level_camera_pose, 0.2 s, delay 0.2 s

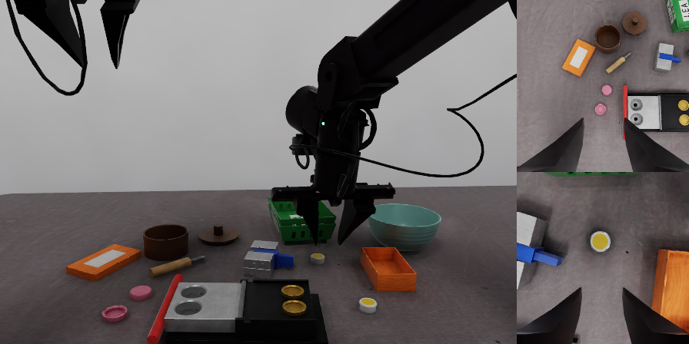R 102 247 617, -3 96 26, 100 0 10, 34. L -169 -7 491, 0 87 49, 100 0 -1, 34. Camera 307, 0 23 97, 100 0 0
R525562404497596526600500510034 L458498373500587549600500499034

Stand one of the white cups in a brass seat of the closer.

R525562409498597525599500510034 L458498373500587549600501499034
